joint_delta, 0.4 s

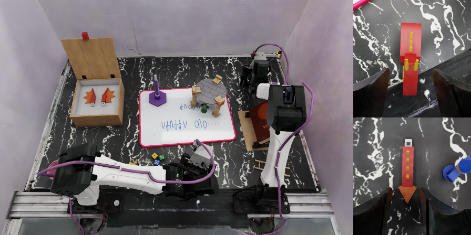R joints -3 129 80 18 0 1, 582 -341 36, 85 -6 -52, -6 -100 1, 41. L joints -90 96 63 -30 -39 -55, 87 -67 101, 64 -35 -68, -43 -90 6, 64. Camera -168 12 930, 51 -1 -86, 0 -100 1

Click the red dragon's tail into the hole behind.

R498496501503495503501 L463505458532459491501
